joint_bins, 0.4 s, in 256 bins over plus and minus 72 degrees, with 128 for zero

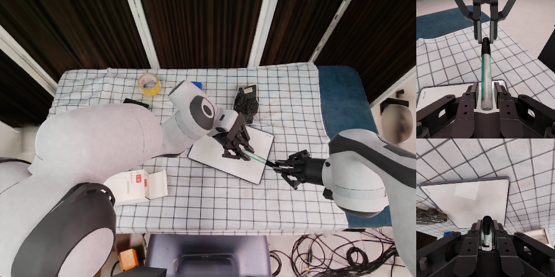R joints 21 -2 -32 -150 70 134 0, 448 -218 138, 28 64 -71, -92 40 1, 15. L joints -2 30 -22 -112 -50 125 83, 493 -114 119, -31 -70 -64, -91 40 0, 23. Camera 222 -7 857, 39 4 -92, 8 -100 -1

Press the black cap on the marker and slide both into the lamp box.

128 128 128 128 128 128 128 1 130 126 129 129 129 124 128 120
